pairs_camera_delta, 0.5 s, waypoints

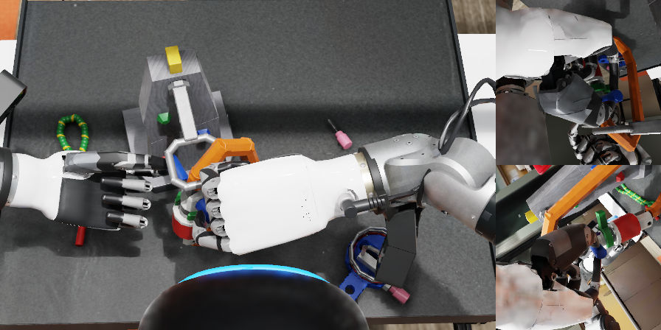R -40 45 706, -65 0 76, -69 43 -58, 14, tips 5 87 180, -5 118 178, -14 82 116, -32 84 115, -51 89 116. L -79 0 728, 95 -20 -24, -28 -20 -94, 14, tips -3 -84 180, -12 -116 177, -21 -81 116, -38 -83 114, -56 -87 113. Camera 861, 3 -42 -91

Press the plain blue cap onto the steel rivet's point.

R: position x=+0 y=+1 z=+0 rotation rx=-0.3 ry=+0.1 rz=-0.3 grip=-14 thumb thumb_x=+0 thumb_y=+0 thumb_z=+0 index index_x=+0 index_y=-1 index_z=+0 middle middle_x=+0 middle_y=+0 middle_z=+0 | L: position x=+2 y=+3 z=-3 rotation rx=-0.1 ry=+0.1 rz=-0.1 grip=-14 thumb thumb_x=+0 thumb_y=+0 thumb_z=+0 index index_x=+0 index_y=+0 index_z=+0
